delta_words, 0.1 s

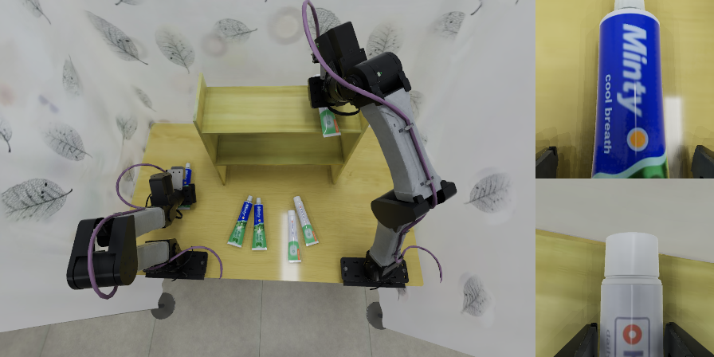R 125 514 459, -10 79 61, 99 0 17, 31. L -325 874 348, -1 76 65, 100 0 1, 64. Camera 896, -2 92 40, 100 2 0

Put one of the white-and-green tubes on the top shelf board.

R left 4 down 9 away 3 tipnear 1 close 31 L right 2 down 5 near 7 tipnear 1 cw 1 close 1
